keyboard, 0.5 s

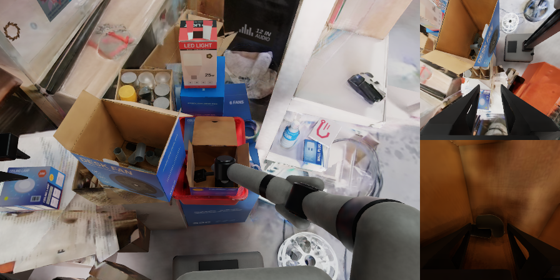R 54 984 330, 3 98 -19, 4 19 98, 69. L -382 496 212, 40 89 20, 11 17 -98, 40. Camera 1023, 0 87 48, 100 0 0

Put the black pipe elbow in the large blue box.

R> d2 f7 w2 x8
